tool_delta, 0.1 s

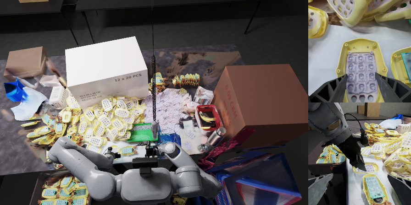R -120 1245 377, -94 34 7, 7 0 100, 82. L -313 1392 403, -2 86 50, 100 0 5, 41. Camera 1407, 0 85 53, 100 0 0

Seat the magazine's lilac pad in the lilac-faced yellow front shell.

R500500500500500500501 L500500500500500500513
